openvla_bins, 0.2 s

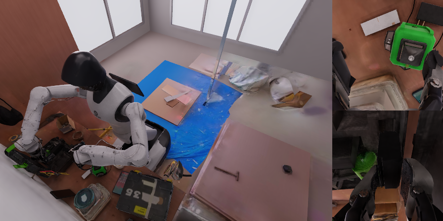R -916 352 1205, -15 64 76, -47 62 -62, 28. L -545 359 1134, -33 43 84, 83 -29 48, 91. Camera 1278, 0 -65 -76

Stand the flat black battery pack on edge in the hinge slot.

128 128 129 128 129 128 0 139 132 125 127 148 130 195
